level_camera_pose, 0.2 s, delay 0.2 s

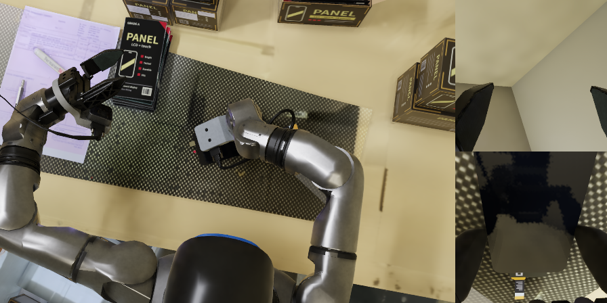R 33 904 179, 0 100 -1, -30 1 95, 72. L -174 692 249, 88 -21 42, -21 61 76, 81. Camera 922, 0 99 16, 100 0 0
R508726295500600499470501595072 L456673312588479542479561576081

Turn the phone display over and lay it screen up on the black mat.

R508727295500600498470502595065 L456673312588479542479561576082
